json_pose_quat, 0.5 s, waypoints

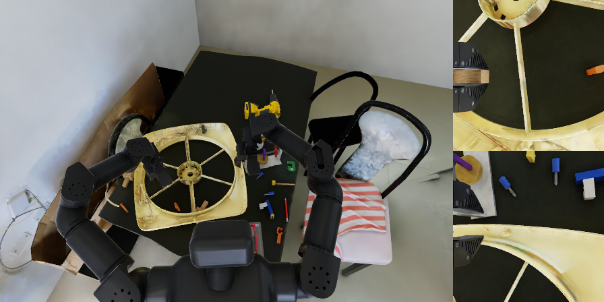R 546 -112 130, 18 2 -98, -9 100 0, 31. L 523 300 90, 23 13 -96, -49 87 0, 18. Camera -105 -22 1185, 57 -1 -82, -4 -100 -2
{"right": {"position": [0.546, -0.112, 0.130], "rotation": [0.089, -0.044, 0.995, 0.004], "gripper": 0.031}, "left": {"position": [0.523, 0.300, 0.090], "rotation": [0.130, -0.253, 0.958, 0.032], "gripper": 0.018}}

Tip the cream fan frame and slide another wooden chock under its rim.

{"right": {"position": [0.554, -0.110, 0.087], "rotation": [0.088, -0.044, 0.995, 0.004], "gripper": 0.035}, "left": {"rotation": [0.129, -0.252, 0.959, 0.033], "gripper": 0.000}}
